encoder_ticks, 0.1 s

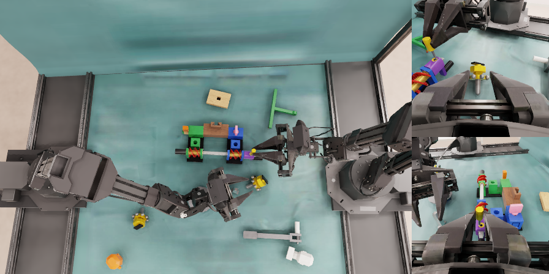R joints -28 5 73 -31 -66 11, 72 -141 103, 0 97 -25, 100 -2 -8, 11. L joints -14 34 16 -49 -45 30, -28 -115 77, 32 -91 -27, -94 -34 2, 32. Camera -159 -6 1039, 28 2 -96, 1 -100 -1
1724,2105,2881,1698,1297,2174,11,1891,2440,2230,1491,1536,2387,32

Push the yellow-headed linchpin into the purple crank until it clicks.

1719,2112,2878,1697,1293,2169,0,1891,2440,2230,1491,1536,2387,33
